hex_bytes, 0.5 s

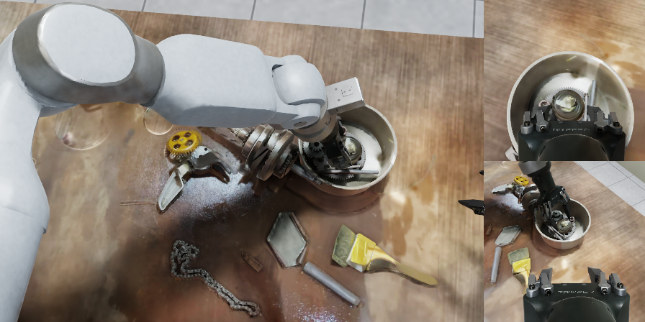R 362 839 271, -44 82 37, 64 0 77, 60. L 195 990 397, 43 90 7, 17 0 -98, 63. Camera 1032, 0 94 35, 100 0 0

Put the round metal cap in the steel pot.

80080080080080080068780A8016FE7F981A7F4555
